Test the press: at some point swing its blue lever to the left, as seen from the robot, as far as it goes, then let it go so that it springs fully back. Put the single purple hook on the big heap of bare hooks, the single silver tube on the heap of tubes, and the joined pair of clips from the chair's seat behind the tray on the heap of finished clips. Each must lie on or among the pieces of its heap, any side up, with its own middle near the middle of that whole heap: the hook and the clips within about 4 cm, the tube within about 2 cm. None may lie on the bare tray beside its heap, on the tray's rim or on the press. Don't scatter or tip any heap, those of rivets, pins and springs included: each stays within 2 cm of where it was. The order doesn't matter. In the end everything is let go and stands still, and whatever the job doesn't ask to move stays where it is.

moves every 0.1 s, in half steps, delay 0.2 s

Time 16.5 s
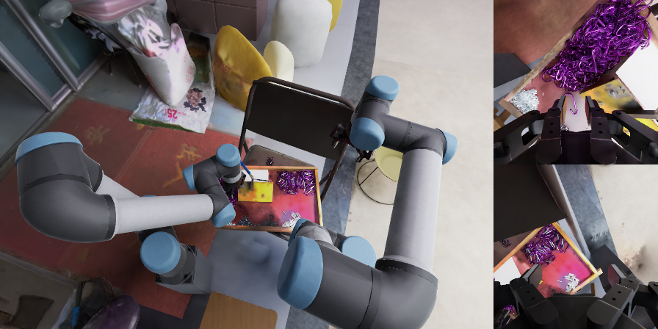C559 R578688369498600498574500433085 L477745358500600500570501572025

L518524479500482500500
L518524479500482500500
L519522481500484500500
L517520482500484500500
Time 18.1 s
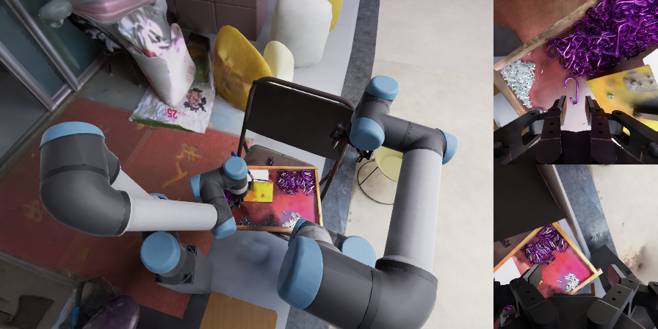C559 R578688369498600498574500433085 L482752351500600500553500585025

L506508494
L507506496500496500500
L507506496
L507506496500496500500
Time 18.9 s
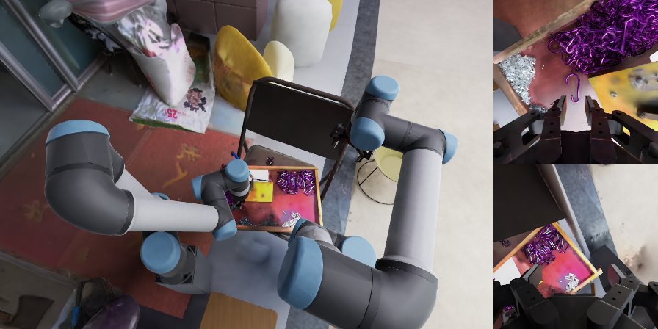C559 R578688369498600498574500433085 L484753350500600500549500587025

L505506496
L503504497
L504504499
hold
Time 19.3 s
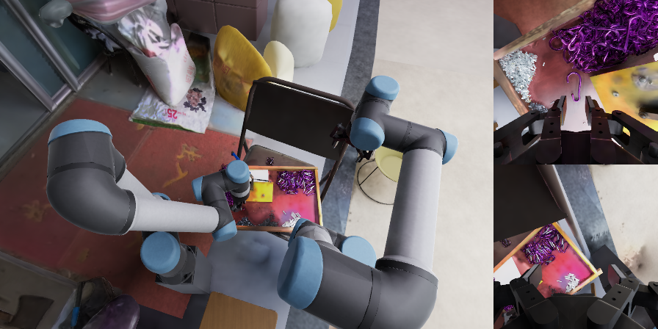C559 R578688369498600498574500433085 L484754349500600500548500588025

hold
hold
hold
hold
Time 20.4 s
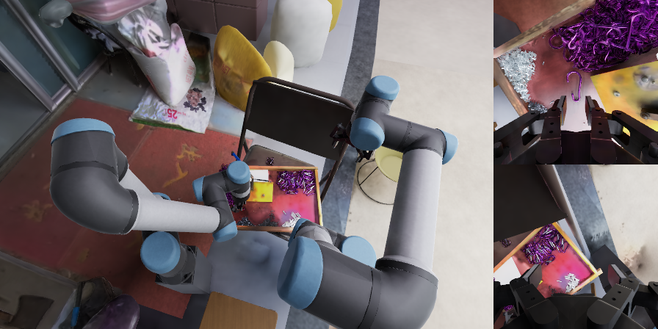C559 R578688369498600498574500433085 L485755349500600500547500588025

L494518500500504500500
L494518500
L494516500
L494514500
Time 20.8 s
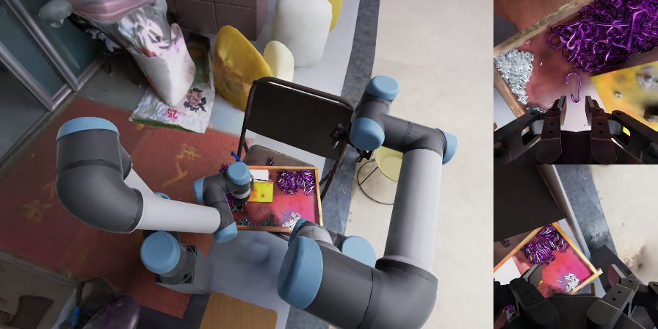C559 R578688369498600498574500433085 L485757349500600500548500587025

L494512500
L494510500
L494510500
L494510500498502501500
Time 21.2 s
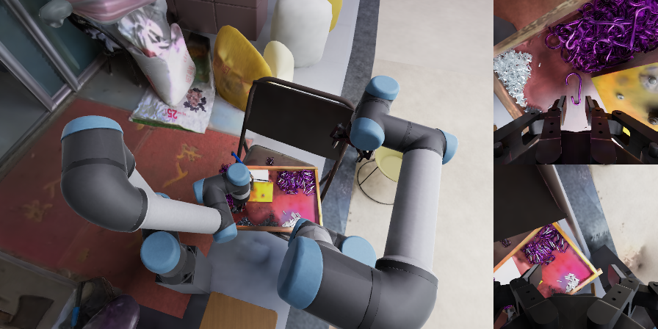C559 R578688369498600498574500433085 L484758349500600500549500587025

L494510500
L494510500
L494510500
L494510500
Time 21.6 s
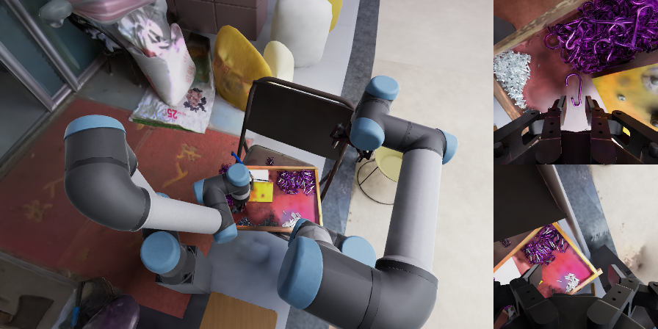C559 R578688369498600498574500433085 L484759349500600500550500587025

L494510500
L494510500
L494510500
L494510500
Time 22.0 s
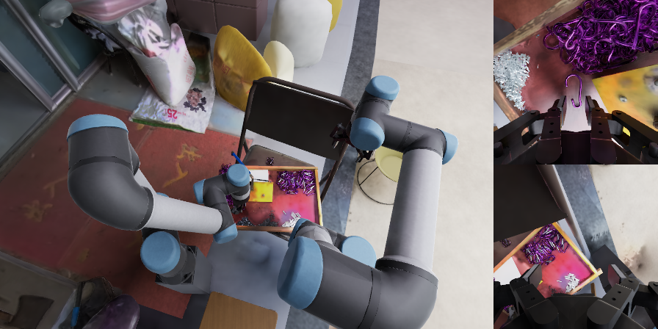C559 R578688369498600498574500433085 L484760349500600499550501586025

L494508500
L494506500
L496504499
L496504499
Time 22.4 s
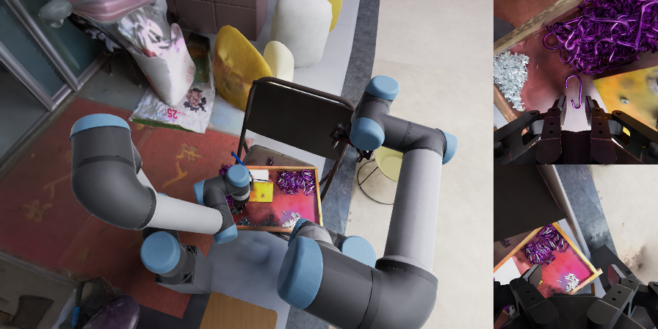C559 R578688369498600498574500433085 L484761349500600499550501586025

L496502499
L496502501
hold
hold
hold
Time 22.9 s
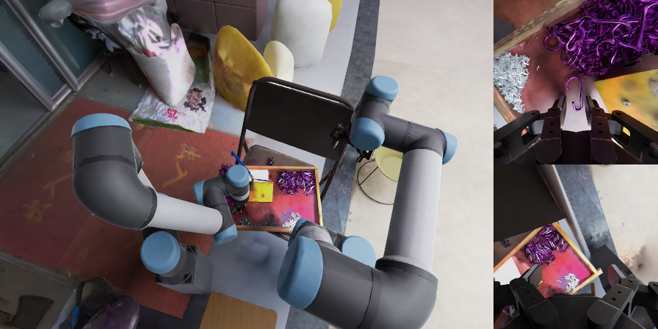C559 R578688369498600498574500433085 L484762349500600499550501587025

hold
hold
L502500499500500500475
L502500499500500500475
L502500499500500500475
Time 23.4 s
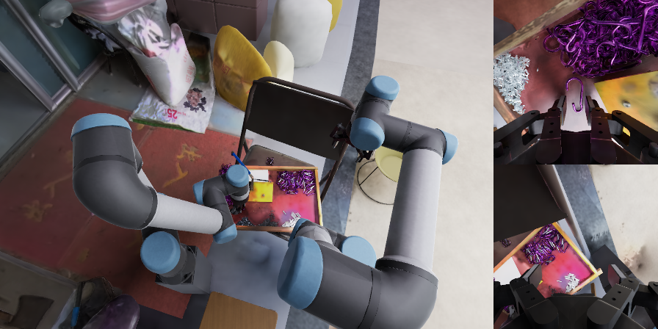C559 R578688369498600498574500433085 L483762349500600499550501587025

hold
L502498499500500500487
L500496500502500499486
L502496499502500499486
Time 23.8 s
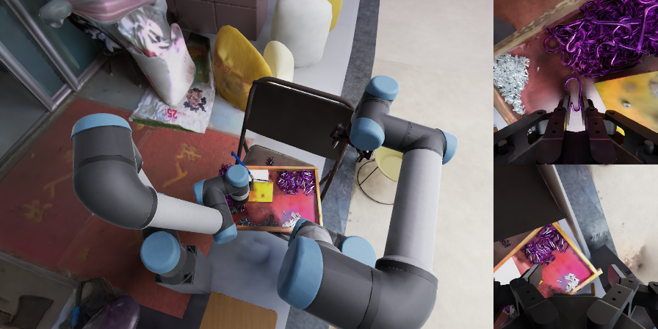C559 R578688369498600498574500433085 L483762349500600499550501587014

L502496499
L502496499
L502496499
hold
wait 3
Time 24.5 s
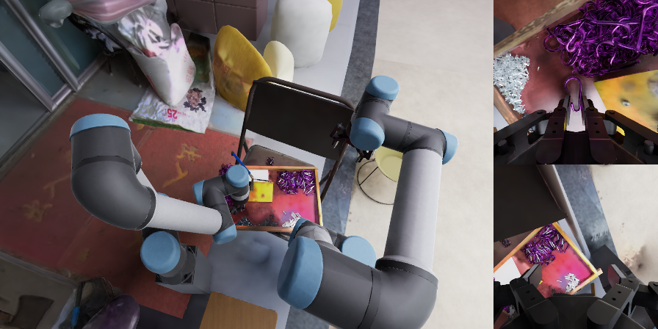C559 R578688369498600498574500433085 L484761349500600500550500587014

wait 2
L496490499
L492478501498498501490
L490466501
L491458503500496500490
L491454503
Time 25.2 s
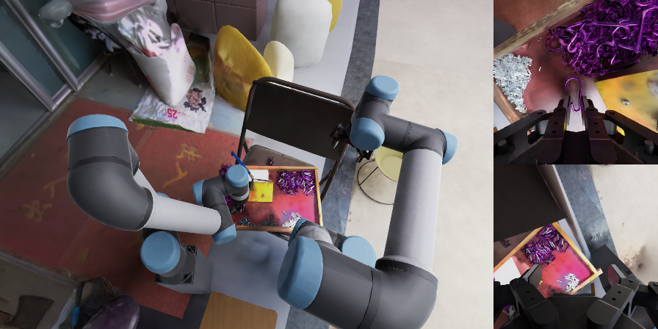C559 R578688369498600498574500433085 L483760349499600500550501587014

L484458508500490500490
L476462510500486500490
L468468513500482500490
L465472514500480500490
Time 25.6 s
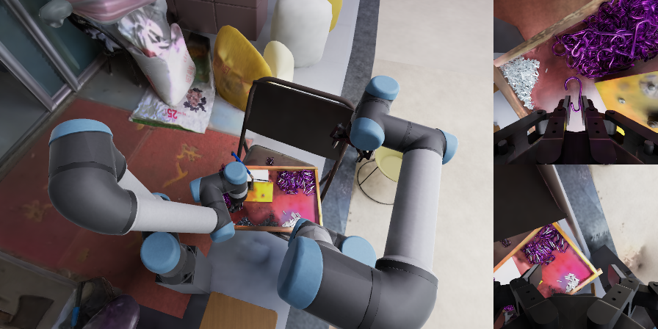C559 R578688369498600498574500433085 L481755349499600500548501587014

L461474515499480498490
L458474514499480498490
L466480512499482498490
L470482519500480500490
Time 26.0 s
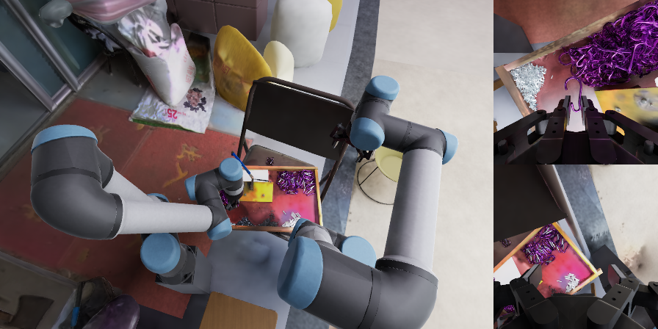C559 R578688369498600498574500433085 L477752350499600499542501591014

L476486527500478500490
L476486536500476500490
L478486541500474500490
L480486541500474500490
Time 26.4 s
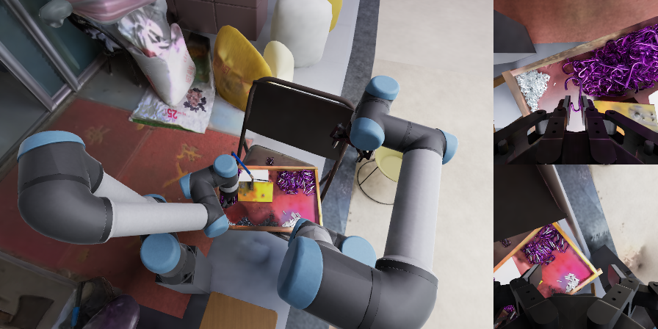C559 R578688369498600498574500433085 L474750351499600499536501593014

L488490544500474500490
L493492547500476500490
L498494549500476500490
L500496551500478500490
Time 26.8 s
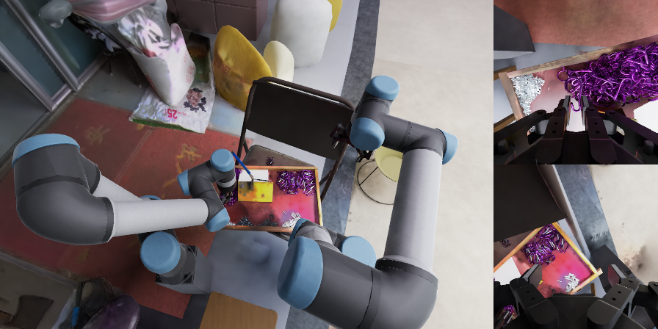C559 R578688369498600498574500433085 L471748356499600499525501597014

L502496548500478500490
L503498546500480500490
L503498539500482500490
L504502537500484500490
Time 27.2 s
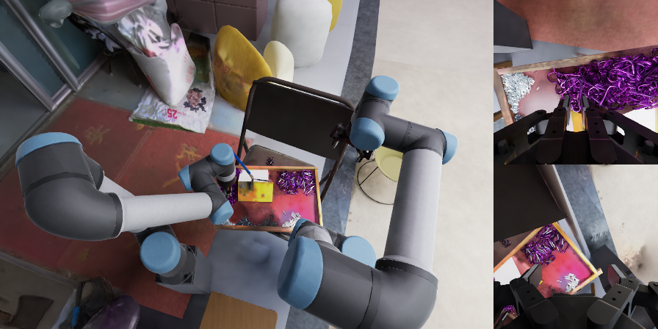C559 R578688369498600498574500433085 L471748361499600499517501599014

L503504533502486499490
L504508530502488499490
L503508528502488499490
L503510527500490500490
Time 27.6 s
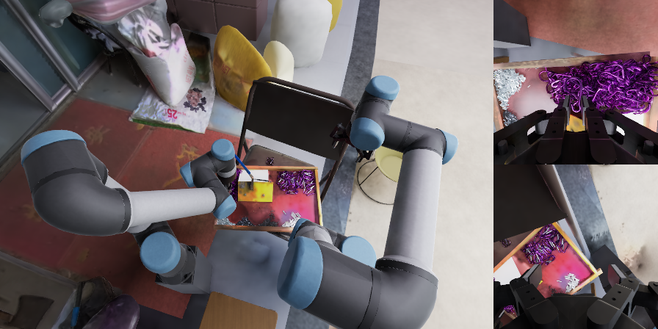C559 R578688369498600498574500433085 L471748365499600499510501600014

L504510524500490500490
L504508524500492500490
L503508522500492500490
L503506520499492498490
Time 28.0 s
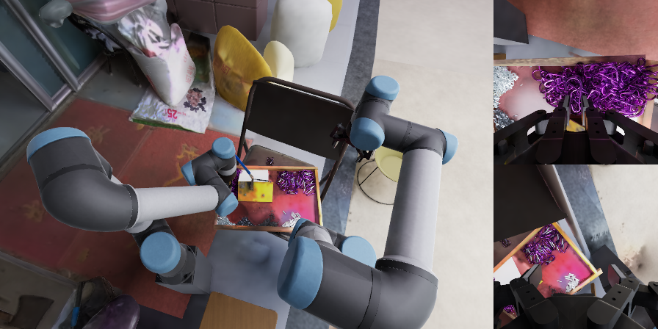C559 R578688369498600498574500433085 L471749369499600499505501600014

L502506518499494498490
L503504514
L502506512
L503508508
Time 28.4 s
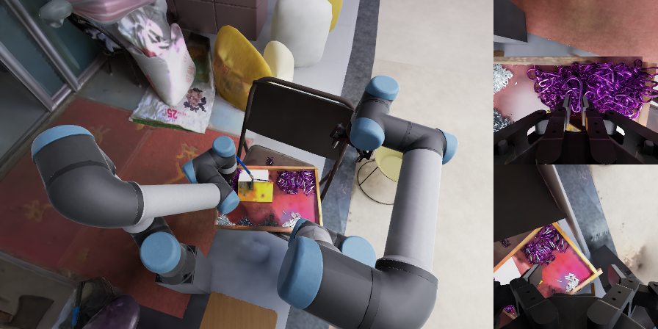C559 R578688369498600498574500433085 L472750371499600499502501600014

L502508506
L502508506
L501510504
L501510504
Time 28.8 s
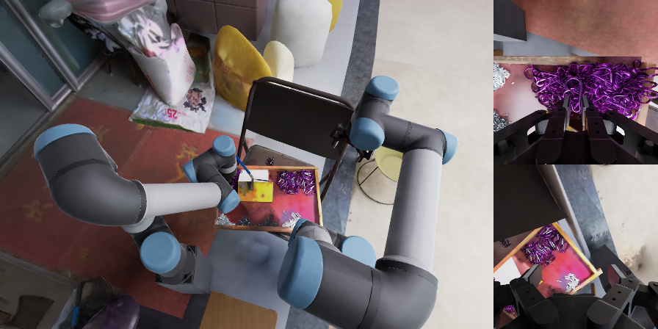C559 R578688369498600498574500433085 L472750371500600499501501600014

L501510502
L499510503
L499512503
L499512503
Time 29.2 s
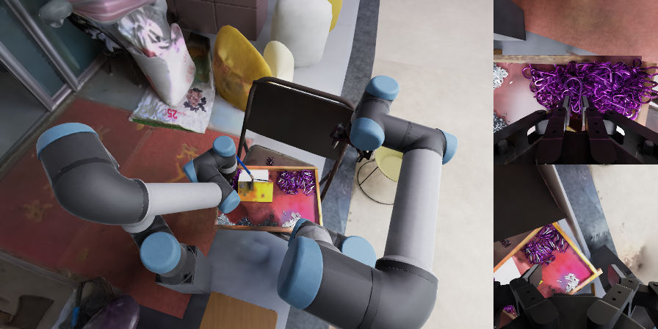C559 R578688369498600498574500433085 L472751372500600499501501600014

L499512503
L499512503500498500490
L498510501
L498508501500498500514
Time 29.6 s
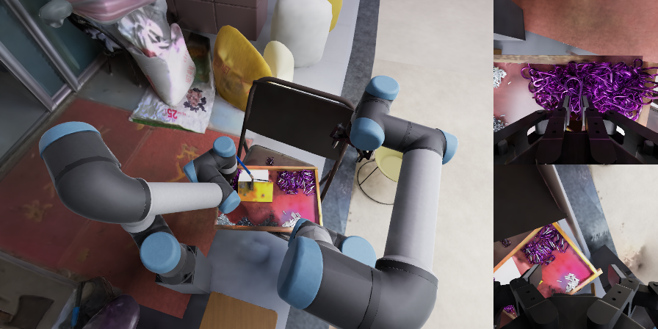C559 R578688369498600498574500433085 L472752372500600499501501600014

L498506501500498500512
L498504501500498500512
L498504501500500500512
L499504503500500500506
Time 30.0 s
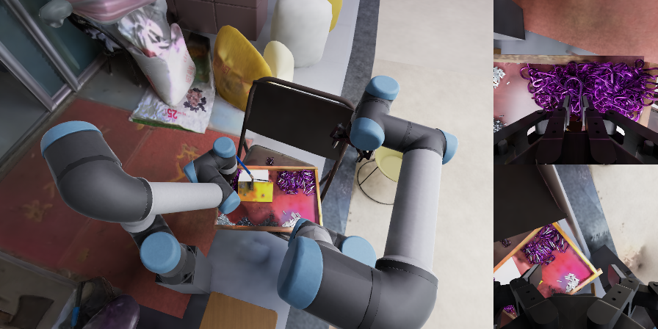C559 R578688369498600498574500433085 L472753372500600499501501600017

hold
hold
hold
hold
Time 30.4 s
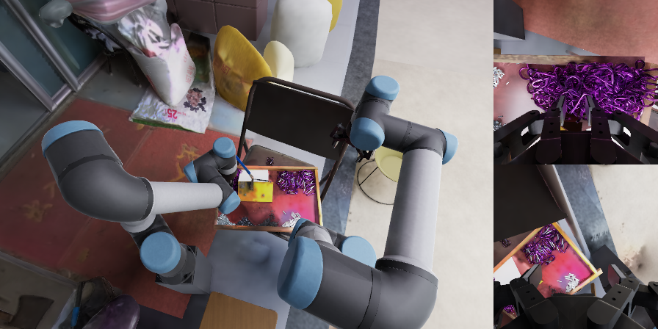C559 R578688369498600498574500433085 L472753372500600499500501600026

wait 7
R495508498500496500495 L500486500
R487516494500490500495 L499474498
R482524491500486500495 L499462498
R477530489500482500490 L499454498
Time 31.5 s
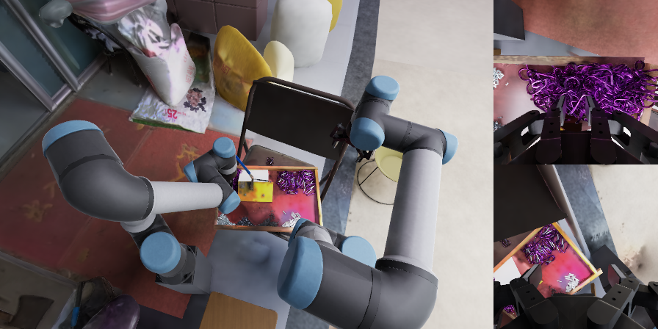C559 R578689369498600498574500433085 L472753372500600499501501600026

R476532487500482500500 L499454498
R476534487500482500493 L492454496
R476534485500482500493 L487456494
R474534486500480500500 L480458492
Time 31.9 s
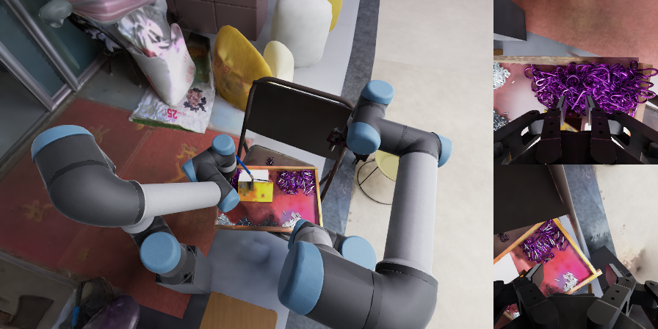C559 R576692368498600498578500438078 L471748372500600499501501600026

R474536486500480500500 L476458491
R474536486502480499500 L473458490
R474536486502480499500 L473458490
R476534485502482499500 L476460491
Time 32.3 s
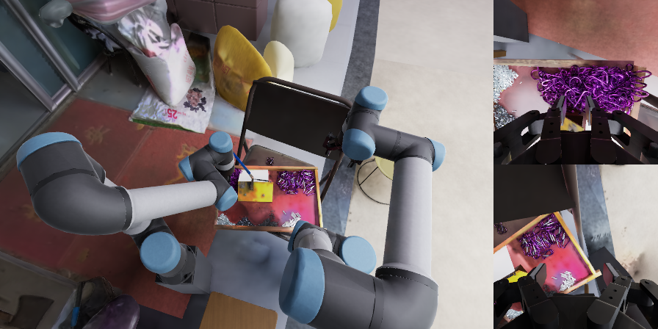C559 R573695367498600498582500443073 L470744371500600499501501600026

R476532485500482500493 L473464490
R476534485499482498493 L468468488
R476534485499480498493 L466470486
R474534486499480498490 L463472485
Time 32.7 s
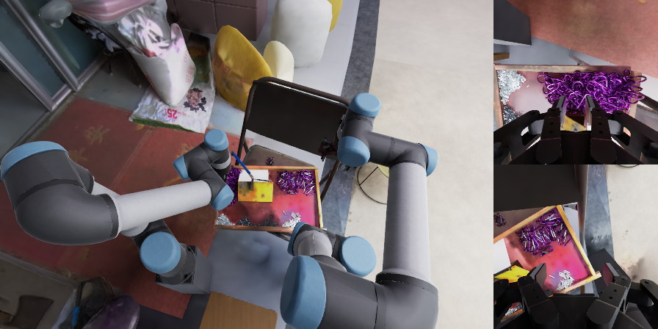C559 R570700365498600498587501450073 L466739370500600499501501600026

R474534486500480500500 L461474484
R474534486500480500500 L458474483
R476534487500480500500 L458476483
R476534487500480500495 L458476483
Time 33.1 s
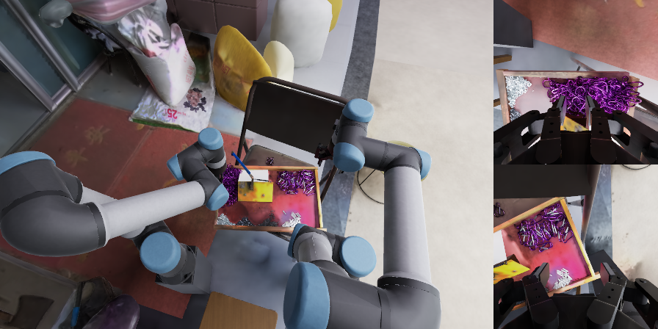C559 R567703364499600498590500456066 L463736368500600500501500600026

R476534487500480500500 L458476483
R474536486500480500500 L458476483
R474536486500480500500 L458476483
R474536486502480499500 L458476483
